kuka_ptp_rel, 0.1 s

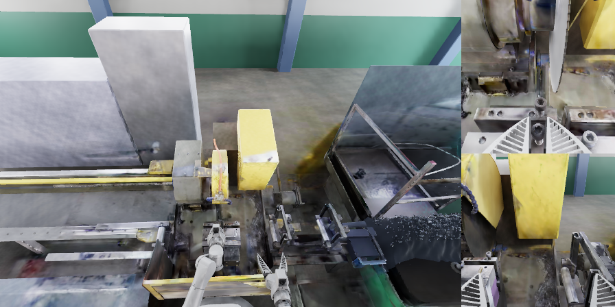R joints -128 3 9 -163 6 -17 6, 334 -260 534, 92 0 -38, 0 -100 -1, 119. L joints 54 -6 27 -116 -22 59 44, 563 25 388, 76 1 -64, 1 -100 0, 16. Camera -42 -15 1678, 70 -4 -71, -4 -100 2

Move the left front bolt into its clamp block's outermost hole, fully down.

L: PTP_REL {A1 -0.03, A2 -1.78, A3 -0.03, A4 0.79, A5 0.50, A6 -0.65, A7 1.59}
L: GRIP(10.5)
